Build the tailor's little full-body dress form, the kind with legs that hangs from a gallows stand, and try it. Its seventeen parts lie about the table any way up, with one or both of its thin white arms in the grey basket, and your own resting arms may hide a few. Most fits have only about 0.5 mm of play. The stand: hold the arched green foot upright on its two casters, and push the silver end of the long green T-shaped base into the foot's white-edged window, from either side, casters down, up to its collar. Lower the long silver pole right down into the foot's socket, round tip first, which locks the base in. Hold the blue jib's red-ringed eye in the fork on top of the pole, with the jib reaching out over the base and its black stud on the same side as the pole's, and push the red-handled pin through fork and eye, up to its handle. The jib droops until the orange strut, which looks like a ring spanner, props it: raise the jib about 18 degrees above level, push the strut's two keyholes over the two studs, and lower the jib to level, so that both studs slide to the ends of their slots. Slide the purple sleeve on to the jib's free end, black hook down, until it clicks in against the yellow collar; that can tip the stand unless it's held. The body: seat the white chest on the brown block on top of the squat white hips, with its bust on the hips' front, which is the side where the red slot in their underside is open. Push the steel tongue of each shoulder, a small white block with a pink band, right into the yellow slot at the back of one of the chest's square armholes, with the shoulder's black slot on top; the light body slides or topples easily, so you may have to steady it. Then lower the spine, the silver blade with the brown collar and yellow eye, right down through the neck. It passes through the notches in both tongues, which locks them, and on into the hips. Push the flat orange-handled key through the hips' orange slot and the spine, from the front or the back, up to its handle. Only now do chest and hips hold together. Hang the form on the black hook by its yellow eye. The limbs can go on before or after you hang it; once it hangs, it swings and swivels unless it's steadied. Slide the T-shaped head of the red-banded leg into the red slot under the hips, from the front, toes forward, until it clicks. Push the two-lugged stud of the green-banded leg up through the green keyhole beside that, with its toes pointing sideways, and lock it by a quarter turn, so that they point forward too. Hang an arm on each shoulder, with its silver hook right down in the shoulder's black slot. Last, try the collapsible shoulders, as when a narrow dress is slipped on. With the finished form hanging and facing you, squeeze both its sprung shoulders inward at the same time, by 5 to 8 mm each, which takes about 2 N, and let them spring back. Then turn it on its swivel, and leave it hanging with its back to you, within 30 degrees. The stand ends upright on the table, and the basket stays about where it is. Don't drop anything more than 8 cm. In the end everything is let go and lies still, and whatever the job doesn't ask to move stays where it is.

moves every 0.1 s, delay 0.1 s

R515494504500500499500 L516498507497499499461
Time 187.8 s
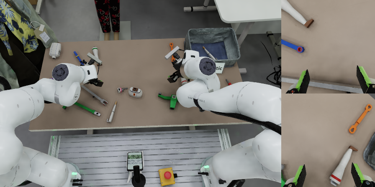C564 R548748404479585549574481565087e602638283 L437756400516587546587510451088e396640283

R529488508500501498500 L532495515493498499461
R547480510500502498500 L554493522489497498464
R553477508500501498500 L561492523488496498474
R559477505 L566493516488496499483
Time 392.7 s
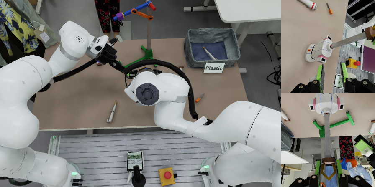C564 R507705381500572569400500499030e605640270 L487721386575561473529433431035e402642298

R499506501
R499506501
R500506501
R500506501
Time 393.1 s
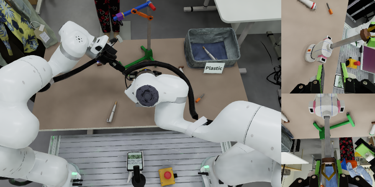C564 R507708381500572569400500499030e605640271 L487721386575561473529433431035e402642298

R499506501
R499506500
R499506501
R500506501
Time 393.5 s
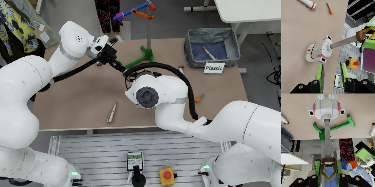C564 R507710381500572569400500499030e604640271 L487721386575561473529433431035e402642298

R500506501
R499506500
R499507500
R499506501
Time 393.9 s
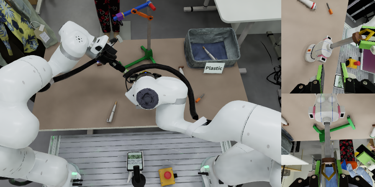C564 R507713381500572569400500499030e604640271 L487721386575561473529433431035e402642298

R500506501
R500506501
R500506501
R499507501
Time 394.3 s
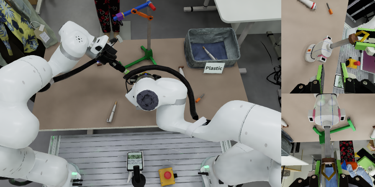C564 R507715381499572569400500499030e603640272 L487721386575561473529433431035e402642298

R499507501
R500506501
R500506501
R500506501
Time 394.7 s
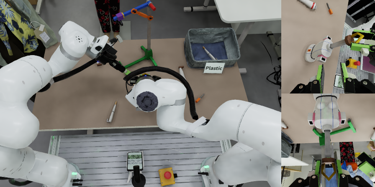C564 R507717381500572569400500499030e602639273 L487721386575561473529433431035e402642298

R500507501
R500507501
R499507500
R499506500
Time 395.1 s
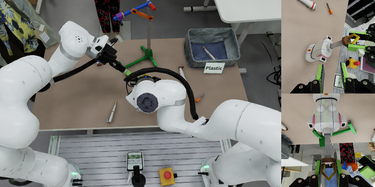C564 R507720381500572569400500499030e602639273 L487721386575561473529433431035e402642298

R500506501
R500507501
R499507501
R499506501
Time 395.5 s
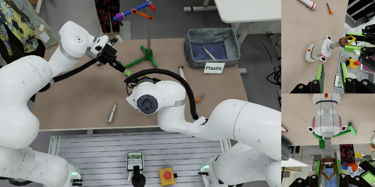C564 R507723381500572569400500499030e601639274 L487721386575561473529433431035e402642298

R499506501
R500506501
R499506501
R499506501
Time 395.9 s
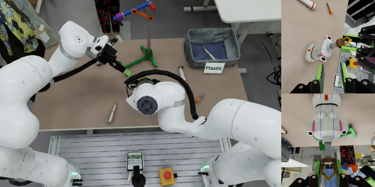C564 R507725381500572569400500499030e600639275 L487721386575561473529433431035e402642298

R499506500
R500507501
R500506501
R499506501
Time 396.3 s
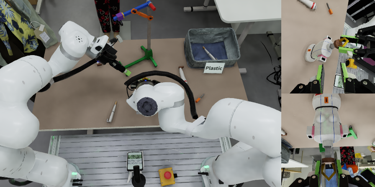C564 R507728381500572569400500499030e600639276 L487721386575561473529433431035e402642298

R499506500
R499507500
R499506501
R499506501
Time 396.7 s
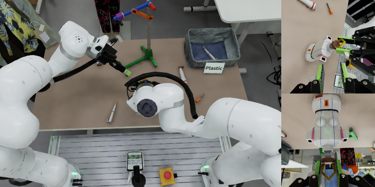C564 R507731381500572569400500499030e599639277 L487721386575561473529433431035e402642298

R499506501
R499506500
R499505501
R499504501
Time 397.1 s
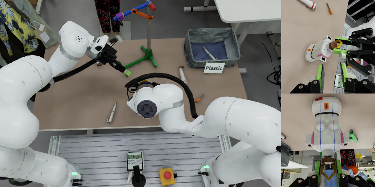C564 R507733381500572569400500499030e598639278 L487721386575561473529433431035e402642298

R499505500
R499505500
R499503500
R500503500
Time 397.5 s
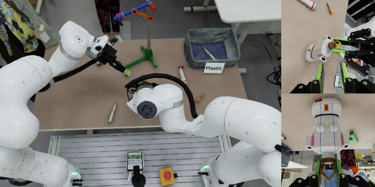C564 R507734381500572570400500499030e597639278 L487721386575561473529433431035e402642298

R500503500
R499503500
R499503500
R499503500
R500503500
R500503500
R500502500
R500501500
R500501500499500500514
R500501500499500500513
R500501500499500500513
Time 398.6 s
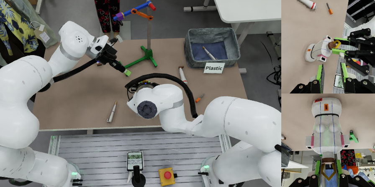C564 R507734381500572569400500500033e597639278 L487721386575561473529433431035e402642298

R499500500500500500507
hold
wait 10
R500493493
R500486487
